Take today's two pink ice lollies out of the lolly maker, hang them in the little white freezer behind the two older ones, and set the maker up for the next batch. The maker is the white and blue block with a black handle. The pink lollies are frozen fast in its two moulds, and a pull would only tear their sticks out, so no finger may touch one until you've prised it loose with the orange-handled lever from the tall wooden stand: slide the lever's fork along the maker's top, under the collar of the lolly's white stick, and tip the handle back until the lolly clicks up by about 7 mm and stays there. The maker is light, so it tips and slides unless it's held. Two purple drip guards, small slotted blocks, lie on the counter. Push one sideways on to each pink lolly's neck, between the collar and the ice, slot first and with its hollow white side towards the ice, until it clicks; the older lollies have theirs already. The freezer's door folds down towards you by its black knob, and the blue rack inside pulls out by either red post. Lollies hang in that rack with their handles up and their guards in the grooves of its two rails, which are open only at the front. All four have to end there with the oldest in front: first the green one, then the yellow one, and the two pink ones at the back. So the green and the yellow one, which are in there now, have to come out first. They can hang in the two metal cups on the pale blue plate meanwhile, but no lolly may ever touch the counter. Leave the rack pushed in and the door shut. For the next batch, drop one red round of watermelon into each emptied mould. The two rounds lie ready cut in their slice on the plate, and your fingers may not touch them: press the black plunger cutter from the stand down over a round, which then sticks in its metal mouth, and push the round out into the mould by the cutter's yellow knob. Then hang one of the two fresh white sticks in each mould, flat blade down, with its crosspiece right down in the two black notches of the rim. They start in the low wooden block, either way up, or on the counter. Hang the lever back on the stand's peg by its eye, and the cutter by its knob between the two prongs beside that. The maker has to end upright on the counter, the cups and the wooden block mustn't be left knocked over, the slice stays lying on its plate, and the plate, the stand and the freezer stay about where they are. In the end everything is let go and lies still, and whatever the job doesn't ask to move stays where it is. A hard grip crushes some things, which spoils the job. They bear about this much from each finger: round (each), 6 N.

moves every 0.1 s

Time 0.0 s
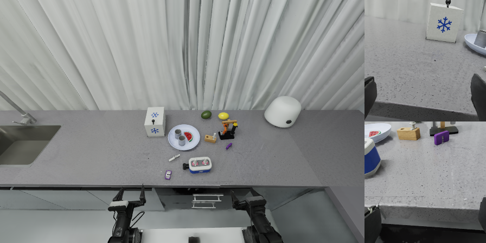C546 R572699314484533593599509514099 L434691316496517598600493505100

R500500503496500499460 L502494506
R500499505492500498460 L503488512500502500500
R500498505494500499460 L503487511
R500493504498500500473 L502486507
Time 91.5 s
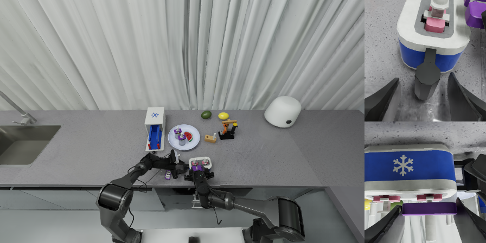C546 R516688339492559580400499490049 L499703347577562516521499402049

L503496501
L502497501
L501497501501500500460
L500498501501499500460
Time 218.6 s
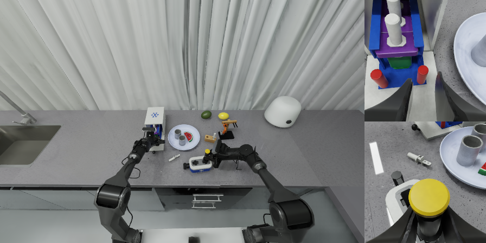C546 R529679353425559529537501593021 L456690389512570571599497487023

L500510505502500504500
L500508505503501504500
L499505506503502504500
L499504506503502504500
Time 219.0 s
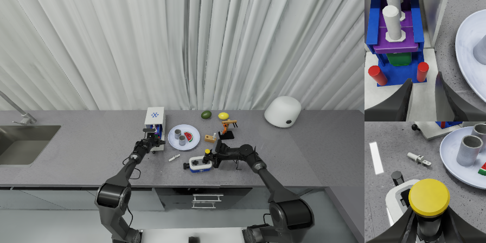C546 R529679353425559529537501593021 L456692389511570570599497488023

L499503506503502504500
L499503506503502503500
L499503505502501503500
L500502503502501502500
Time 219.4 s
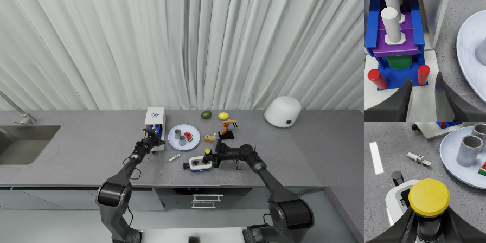C546 R529679353425559529537501593021 L456693390510569571599499487023

hold
hold
hold
hold
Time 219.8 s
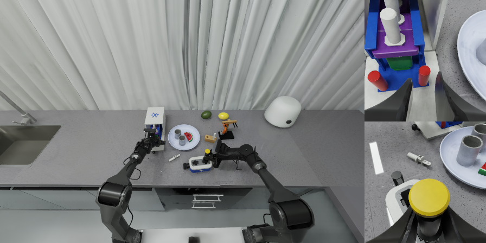C546 R529679353425559529537501593021 L456693391510569572599500486023

L501504504
L502508508
L501507508
L501505509500500500500
L502501510
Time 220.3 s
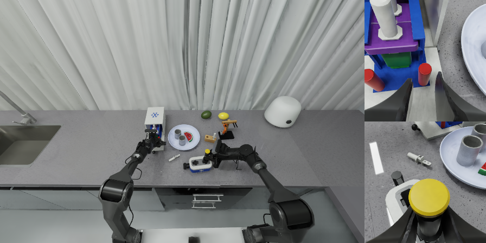C546 R529679353425559529537501593021 L456697392510570571599500486023

L502499511
L501498509
L501498508
L501498508
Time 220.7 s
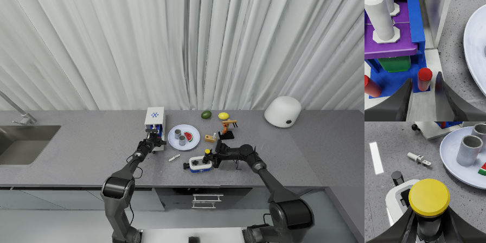C546 R529679353425559529537501593021 L456699394510570570599500486023

L501498509
L501498508
L501496506
L501494505
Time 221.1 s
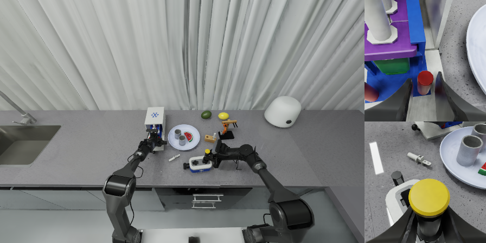C546 R529679353425559529537501593021 L457701396510570570599500486023

L501492504
L501491503
L500492503
L500492503
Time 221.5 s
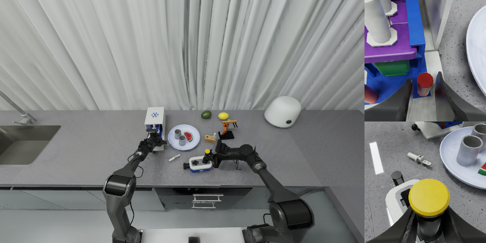C546 R529679353425559529537501593021 L457700396510570571599500486023

L500493502502500500477
L500495501501500500477
L500497500501500500487
L500497500501500500487
L500497500500500500487
L500497500
L500497500
L500497500
L500498500
L500498500
L500498500
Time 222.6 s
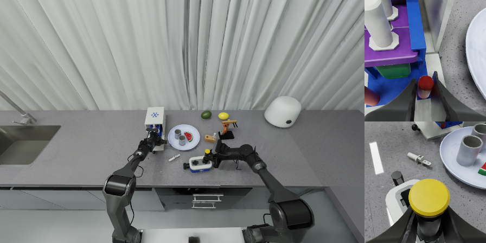C546 R529679353425559529537501593021 L457700397510570571599500486014

L500498500
hold
hold
hold
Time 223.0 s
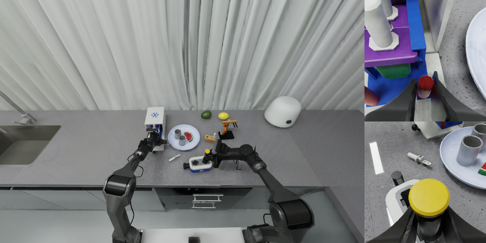C546 R529679353425559529537501593021 L457700396510570571599500486014

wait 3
L500497510
L500495519501500500490
L500492527
L500491529
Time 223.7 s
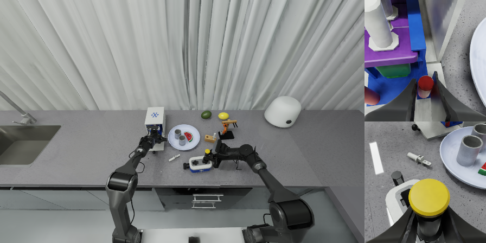C546 R529679353425559529537501593021 L457700402509571570599500487014

L500491526503501500490
L500490522504501500490
L500490519504501500490
L500490517504501500490
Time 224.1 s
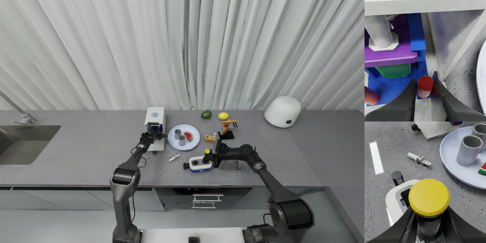C546 R529679353425559529537501593021 L456700408509571569599500487014

L500490515504501500490
L500490511504501500490
L500491510504501500490
L501491511504501500490
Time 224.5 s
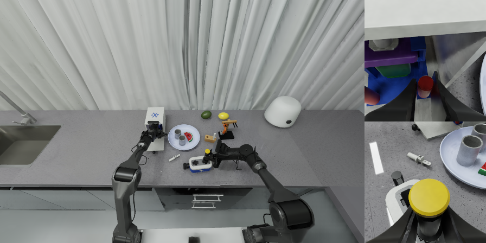C546 R529679353425559529537501593021 L456700411509571569599500487014

L500491512504501500490
L500491512504501499490
L501491509504501500490
L501491507504501500490
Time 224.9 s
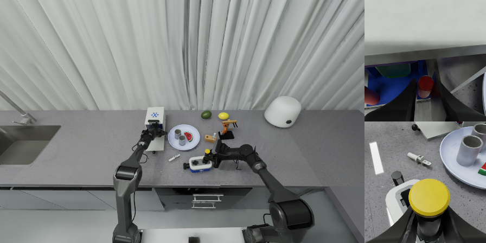C546 R529679353425559529537501593021 L456700413509571569599500486014

L501491505504501500490
L501491504504501500490
L501491504504501500490
L501491504504501500490
L500492504504501500490
L500492503503501500490
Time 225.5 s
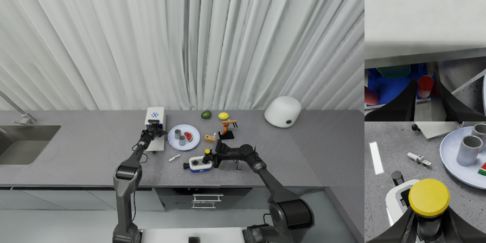C546 R529679353425559529537501593021 L456700413510571570599500486014

L500493503503501500490
L501493503
L500493503
L500494502
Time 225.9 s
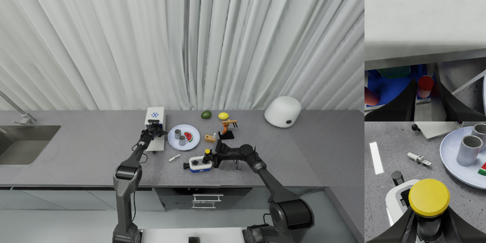C546 R529679353425559529537501593021 L456700414510571570599500486014

L499497502502499500514
L498500502502499500511
L498500502501499499508
L498514495495498499500
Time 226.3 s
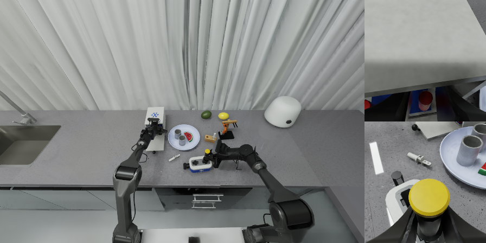C546 R529679353425559529537501593021 L456696416510566575599502485024

L497516494494498499500
L498516494494498499500
L497510488494498499500
L496505481494498499500
L494495470494497499500
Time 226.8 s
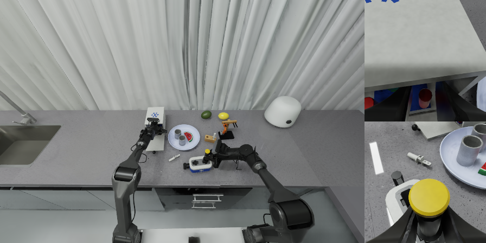C546 R529679353425559529537501593021 L456692414510565576599502485024

L493490461493497498500
L491498454490495498514
L491511450486494498514
L491523453484494498507
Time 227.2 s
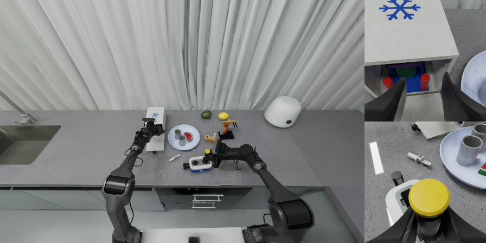C546 R529679353425559529537501593021 L454682405509562578599500488037

L492533452481493499500
L491539450480492499500
L492541453480493500500
L492544457479493501500
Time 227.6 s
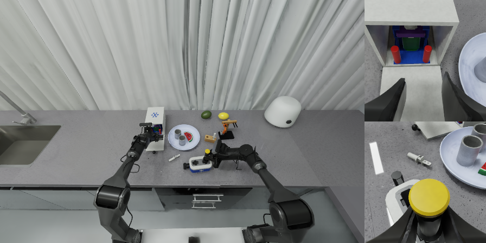C546 R529679353425559529537501593021 L453681392507568573600497493037

L492546461479493502500
L492547464480494502500
L492547467481494502500
L492543473483495502500
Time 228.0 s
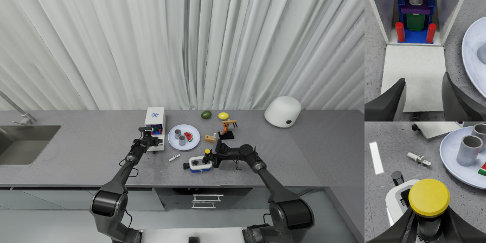C546 R529679353425559529537501593021 L452685383504573568600497498037

L493543476483495503500
L493543478483496503500
L493544479483496503500
L492544479483496503500
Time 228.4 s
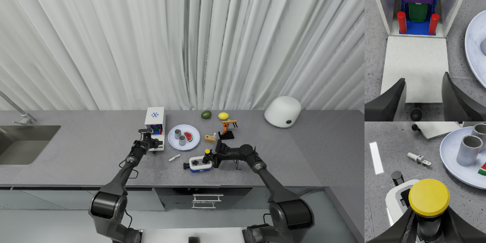C546 R529679353425559529537501593021 L452687381503575566600497499037

L493544479483496503500
L493544479482496504500
L493542479483496504500
L492540481484496503500
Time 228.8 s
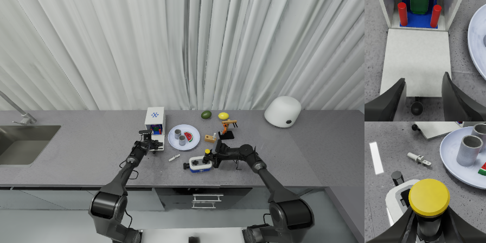C546 R529679353425559529537501593021 L452688379502577564600497500037

L492539483485496503500
L492537483485497503500
L493537484485497503500
L493537484485497503500
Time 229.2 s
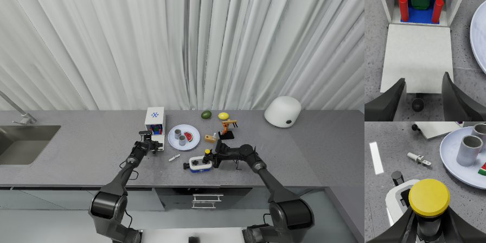C546 R529679353425559529537501593021 L451691378501579561600498501037

L493532486487497503500
L495524490491498502500
L497514494495499501500
L499506498
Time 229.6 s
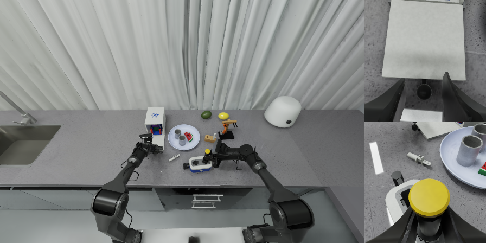C546 R529679353425559529537501593021 L450697375499584554600500503037

L500502499
hold
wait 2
L500506500
L501511500499500500500
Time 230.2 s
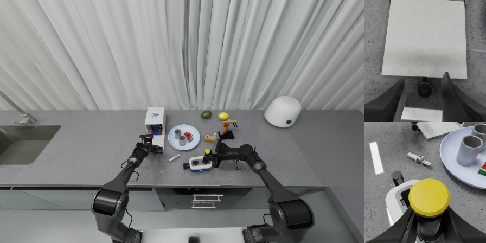C546 R529679353425559529537501593021 L450698374498585553600500504037

L501510501
L501509503
L502508503
L502508503
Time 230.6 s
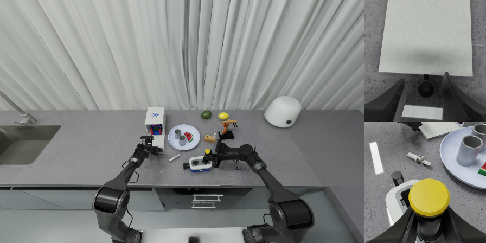C546 R529679353425559529537501593021 L450702374498586552600500504037

L502507503
L502506503
L502506504
L502507504
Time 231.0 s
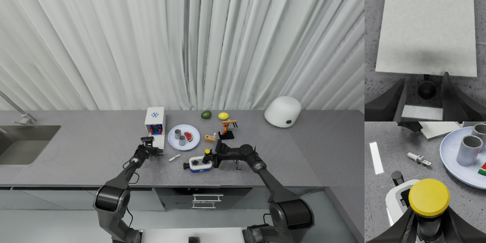C546 R529679353425559529537501593021 L450705375498586552600500504037

L502505503
L502502502
L502499502
L502498502
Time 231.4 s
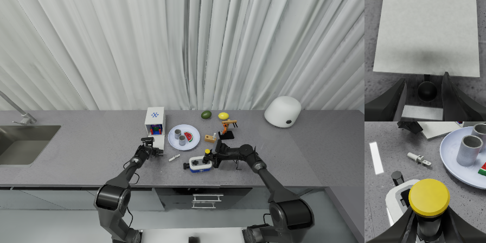C546 R529679353425559529537501593021 L450706375498586552600500504037

L502498502
L501499502
hold
L500500500500500500463
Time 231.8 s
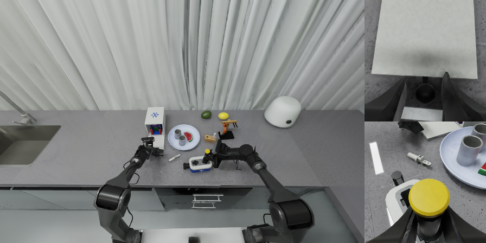C546 R529679353425559529537501593021 L450706375498585553600500504030

L500500500500500500463
L500500500500500500478
L500500500500500500482
L500500500500500500482
L500500500500500500482
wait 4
L500490502502500501490
L500480504504500501490
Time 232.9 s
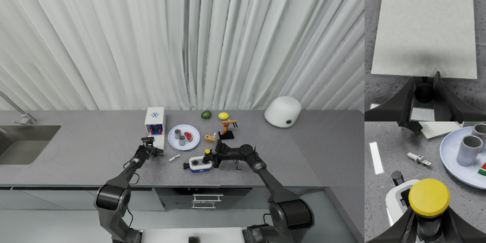C546 R529679353425559529537501593021 L450706375498585553600500504020

L500469508506500500490
L499457512509500500490
L499448517511500501490
L499444522513500500490
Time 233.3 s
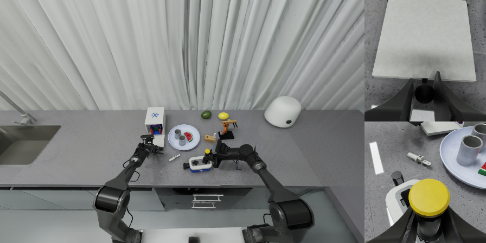C546 R529679353425559529537501593021 L450700376497584554600500504020

L499443528515501500490
L499443533516501500490
L499445538517501500490
L499448541517501500490
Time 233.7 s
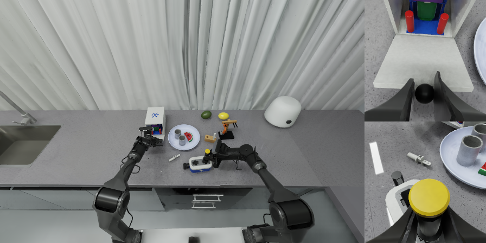C546 R529679353425559529537501593021 L450685385497577563600500505020

L499457541515501500490
L500463540514501500490
L500467541513501500490
L500470541513501500490
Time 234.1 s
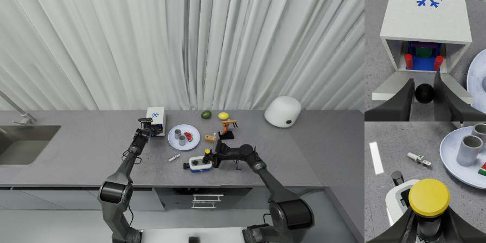C546 R529679353425559529537501593021 L450676397497570572600500505020

L500473539512501500490
L500477535511501500490
L500481525509501500490
L500483519508501500490
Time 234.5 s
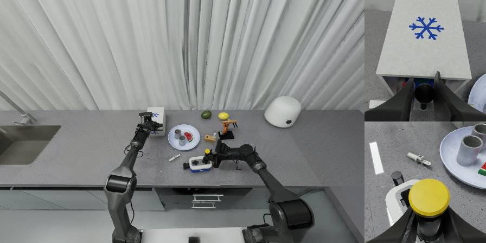C546 R529679353425559529537501593021 L449673406496565576600500505020

L499483517508501500490
L499483516507501500490
L500483515507501500490
L500484512507501500490
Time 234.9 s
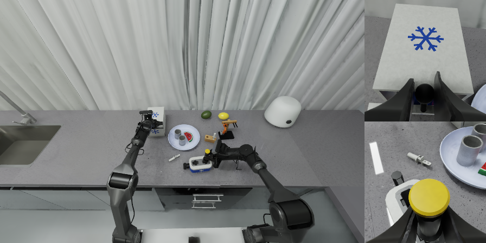C546 R529679353425559529537501593021 L449673411496563578600500505020

L500484510507501500490
L499486509506501500490
L499488510506501500490
L500488508506501500490
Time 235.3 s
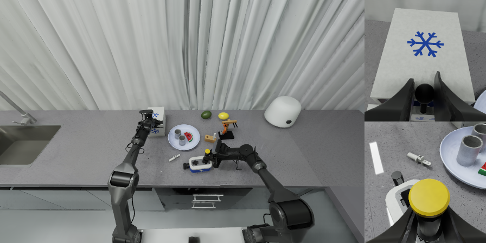C546 R529679353425559529537501593021 L449673413496561579600500505020

L500490507506501500490
L500492507505501500490
L499493506505501500490
L499492504504501500490
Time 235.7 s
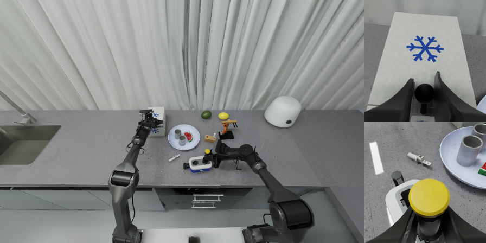C546 R529679353425559529537501593021 L449673415497559581600500504020

L499492503504501500490
L499492502503501500490
L500492502503501500490
L500492502503501500490
L500492502503501500490
L500492502503501500490
L500492502503501500490
L500495501502500500520
L500497500500500500520
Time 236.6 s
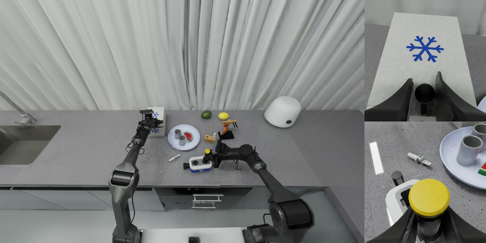C546 R529679353425559529537501593021 L449674415497560580600500504029

L500497500500500500515
L499490499
L499486499
L499486499
L499481491
L499476483
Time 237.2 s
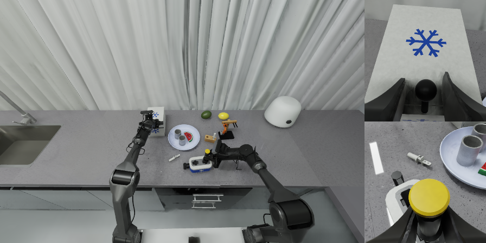C546 R529679353425559529537501593021 L449676414496561579600500505037

L500472470
L502467462503502500500
L503466466504502500500
L504467465504504500463
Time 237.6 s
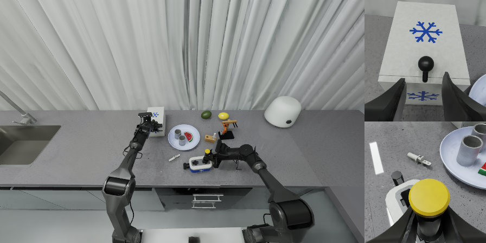C546 R529679353425559529537501593021 L449670404497562578600501504030

L505471462503505499463
L505474460502506499478
L509475459502507499500
L511477458503508499500
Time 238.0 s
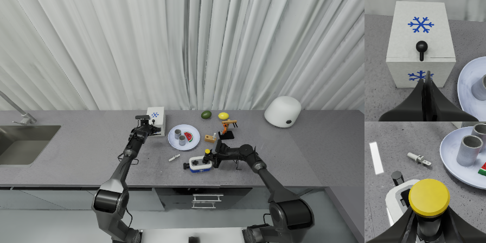C546 R529679353425559529537501593021 L451664391501562579600501498000

L512480460503509499500
L516483461503510499500
L519486462502512499500
L521489464502512499500
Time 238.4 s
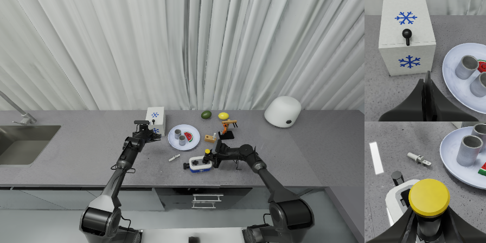C546 R529679353425559529537501593021 L455659378510561579599501487000

L523491464502513499500
L526493464502514499500
L526494467501514499500
L528496468501516499500
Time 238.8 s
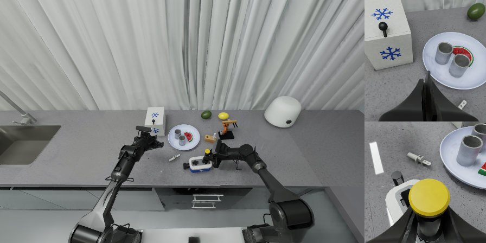C546 R529679353425559529537501593021 L462656366521560577596502472000

L530497468501517499500
L528499472501515499500
L530500472501516498500
L533502472501517498500
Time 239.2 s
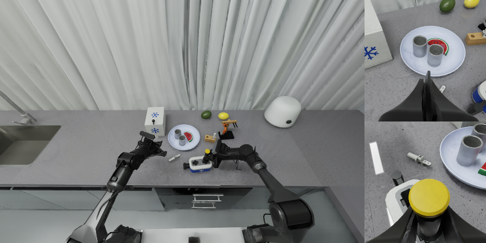C546 R529679353425559529537501593021 L471655355534559573589504455000

L529502477501515498500
L532504480500516498500
L536507480499518498500
L532507485498515497500
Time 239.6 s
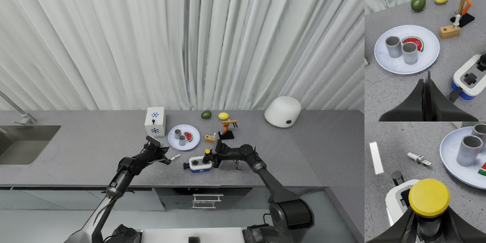C546 R529679353425559529537501593021 L480656348547558566580505440000

L531510492497514498500
L530512499496512498500
L530514502495511498500
L529514504495509498500
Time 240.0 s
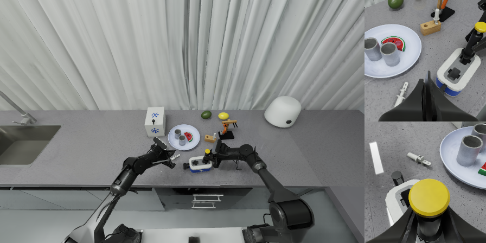C546 R529679353425559529537501593021 L487659346554560559571505430000

L521508504496506498500
L519506505497505497500
L517505506496504497500
L518506505496504497500
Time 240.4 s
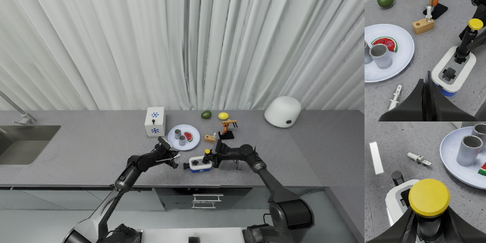C546 R529679353425559529537501593021 L490661346556561555567505426000

L517506505496504497500
L517506504496504497500
L517506505496504497500
L516505504496504497500
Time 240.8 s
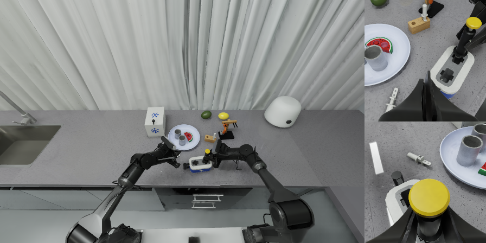C546 R529679353425559529537501593021 L493663348558563553565504424000

L514504503496503496500
L511502502497502496500
L510501501497501496500
L509501501497501496500
